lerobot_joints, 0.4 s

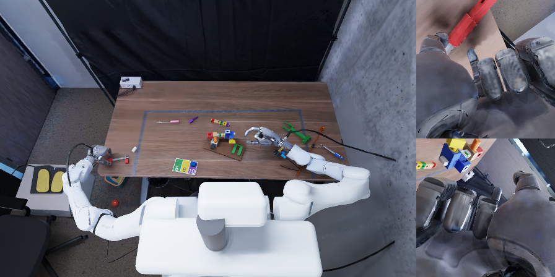R joints 4 -78 -112 -95 30 57 -12, 433 -139 230, -16 95 -27, -99 -15 6, 29, tips -51 -146 239, -48 -182 239, -25 -147 137, -3 -149 133, 15 -155 126. L joints 73 63 -17 -56 52 -42 0, 416 661 33, 2 18 -98, 97 22 6, 35, tips -74 145 227, -74 190 228, -35 153 129, -16 156 127, 5 164 120. Camera -160 41 1321, 48 2 -88, -1 -100 -2
{"right_j1.pos": 4.1, "right_j2.pos": -78.5, "right_j3.pos": -111.6, "right_j4.pos": -95.4, "right_j5.pos": 30.5, "right_j6.pos": 56.7, "right_j7.pos": -12.3, "right_grip.pos": 30, "right_thumb_x.pos": -51.3, "right_thumb_y.pos": -145.9, "right_thumb_z.pos": 238.8, "right_index_x.pos": -48.0, "right_index_y.pos": -181.9, "right_index_z.pos": 238.5, "right_middle_x.pos": -24.6, "right_middle_y.pos": -146.6, "right_middle_z.pos": 136.6, "right_ring_x.pos": -3.2, "right_ring_y.pos": -148.6, "right_ring_z.pos": 133.4, "right_little_x.pos": 15.0, "right_little_y.pos": -154.6, "right_little_z.pos": 125.9, "left_j1.pos": 72.9, "left_j2.pos": 63.2, "left_j3.pos": -17.5, "left_j4.pos": -56.4, "left_j5.pos": 52.3, "left_j6.pos": -42.2, "left_j7.pos": -0.4, "left_grip.pos": 37, "left_thumb_x.pos": -73.5, "left_thumb_y.pos": 144.7, "left_thumb_z.pos": 227.4, "left_index_x.pos": -73.8, "left_index_y.pos": 190.1, "left_index_z.pos": 228.2, "left_middle_x.pos": -34.5, "left_middle_y.pos": 152.9, "left_middle_z.pos": 128.6, "left_ring_x.pos": -15.7, "left_ring_y.pos": 155.8, "left_ring_z.pos": 126.7, "left_little_x.pos": 5.2, "left_little_y.pos": 163.9, "left_little_z.pos": 119.7}

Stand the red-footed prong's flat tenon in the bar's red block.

{"right_j1.pos": 4.1, "right_j2.pos": -78.5, "right_j3.pos": -111.6, "right_j4.pos": -95.4, "right_j5.pos": 30.5, "right_j6.pos": 56.7, "right_j7.pos": -12.3, "right_grip.pos": 32, "right_thumb_x.pos": -51.1, "right_thumb_y.pos": -146.2, "right_thumb_z.pos": 238.7, "right_index_x.pos": -47.9, "right_index_y.pos": -181.5, "right_index_z.pos": 238.4, "right_middle_x.pos": -24.6, "right_middle_y.pos": -146.6, "right_middle_z.pos": 136.6, "right_ring_x.pos": -3.2, "right_ring_y.pos": -148.6, "right_ring_z.pos": 133.4, "right_little_x.pos": 15.0, "right_little_y.pos": -154.6, "right_little_z.pos": 125.9, "left_j1.pos": 68.2, "left_j2.pos": 62.7, "left_j3.pos": -12.9, "left_j4.pos": -52.1, "left_j5.pos": 54.9, "left_j6.pos": -43.1, "left_j7.pos": 2.7, "left_grip.pos": 36, "left_thumb_x.pos": -73.5, "left_thumb_y.pos": 144.6, "left_thumb_z.pos": 227.5, "left_index_x.pos": -73.7, "left_index_y.pos": 189.8, "left_index_z.pos": 228.2, "left_middle_x.pos": -34.5, "left_middle_y.pos": 152.9, "left_middle_z.pos": 128.6, "left_ring_x.pos": -15.7, "left_ring_y.pos": 155.6, "left_ring_z.pos": 126.9, "left_little_x.pos": 5.2, "left_little_y.pos": 164.0, "left_little_z.pos": 119.6}
